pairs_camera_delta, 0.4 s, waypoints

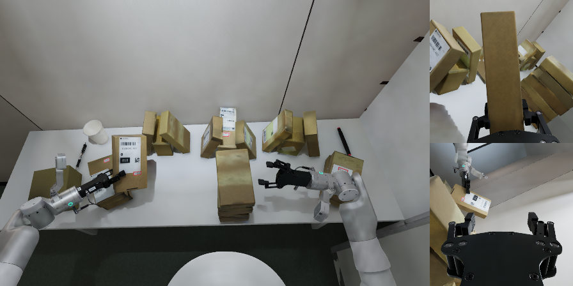R 158 94 741, -98 -15 -13, 20 -76 -62, 70. L -339 104 857, 77 -44 46, 57 17 -80, 43. Camera 1030, -4 -50 -87

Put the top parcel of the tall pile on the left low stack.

R: position x=+0 y=+0 z=+0 rotation rx=+0.0 ry=+0.0 rz=-0.1 grip=+1 | L: position x=-65 y=+16 z=+33 rotation rx=-18.3 ry=+10.8 rz=-16.2 grip=-43
